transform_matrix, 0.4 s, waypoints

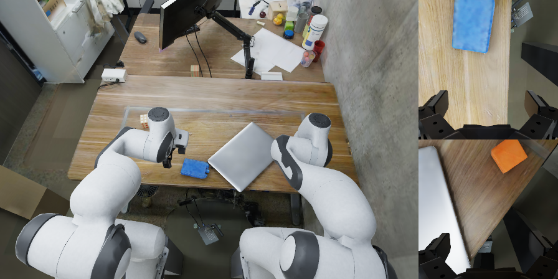R 350 -357 222, 1 0 -100, -82 -57 0, 85. L 360 164 214, 2 2 -100, -100 3 -2, 85. Camera -118 -31 1207, 50 3 -87, 5 -100 0
right matrix: 0.566 -0.824 0.008 0.350 -0.824 -0.566 -0.004 -0.357 0.008 -0.005 -1.000 0.222; gripper: 0.085
left matrix: -0.031 -0.999 0.021 0.360 -0.999 0.031 0.020 0.164 -0.021 -0.020 -1.000 0.214; gripper: 0.085

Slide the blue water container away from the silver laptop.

right matrix: 0.902 -0.431 -0.001 0.376 -0.431 -0.902 0.000 -0.463 -0.001 0.001 -1.000 0.143
left matrix: -0.003 -1.000 0.001 0.389 -1.000 0.003 -0.001 0.076 0.001 -0.001 -1.000 0.121
